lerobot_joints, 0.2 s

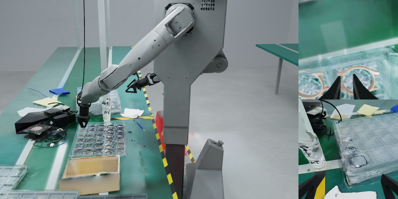R joints 46 -5 -3 122 -6 -9 0, 335 -253 176, 92 0 -40, -1 -100 0, 89. L joints 51 23 -91 -65 121 33 -49, 581 55 13, 12 -1 -99, -5 -100 0, 17. Torso joints -157. Base. Camera 35 1865 875, 7 -94 -34, -100 -7 0
{"right_j1.pos": 46.2, "right_j2.pos": -4.6, "right_j3.pos": -2.7, "right_j4.pos": 122.0, "right_j5.pos": -5.6, "right_j6.pos": -9.5, "right_j7.pos": -0.4, "right_grip.pos": 99, "left_j1.pos": 50.7, "left_j2.pos": 23.4, "left_j3.pos": -90.7, "left_j4.pos": -65.2, "left_j5.pos": 120.6, "left_j6.pos": 32.7, "left_j7.pos": -49.3, "left_grip.pos": 18, "t1.pos": -156.8, "forward.pos": 0.0, "left.pos": 0.0, "turn_left.pos": 0.0}

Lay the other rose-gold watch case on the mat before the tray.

{"right_j1.pos": 46.2, "right_j2.pos": -4.6, "right_j3.pos": -2.7, "right_j4.pos": 122.0, "right_j5.pos": -5.6, "right_j6.pos": -9.5, "right_j7.pos": -0.4, "right_grip.pos": 99, "left_j1.pos": 50.7, "left_j2.pos": 23.4, "left_j3.pos": -90.7, "left_j4.pos": -65.2, "left_j5.pos": 120.6, "left_j6.pos": 32.7, "left_j7.pos": -49.3, "left_grip.pos": 17, "t1.pos": -156.8, "forward.pos": 0.0, "left.pos": 0.0, "turn_left.pos": 0.0}
